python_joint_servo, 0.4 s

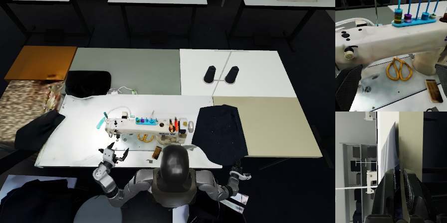R joints 6 -23 -57 48 86 38 36, 162 -442 10, 89 -44 -15, -18 -1 -98, 9. L joints 19 42 93 -41 -47 73 -72, 161 284 260, 90 -35 -27, -35 -93 3, 82. Camera -112 42 1145, 49 0 -87, 2 -100 2
right.servo_j([0.104, -0.409, -0.990, 0.831, 1.507, 0.667, 0.637])
right.gripper.move(0.009)
left.servo_j([0.337, 0.731, 1.626, -0.720, -0.813, 1.270, -1.257])
left.gripper.move(0.082)

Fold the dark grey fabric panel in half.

right.servo_j([0.162, -0.314, -0.969, 0.621, 1.383, 0.426, 0.865])
right.gripper.move(0.000)
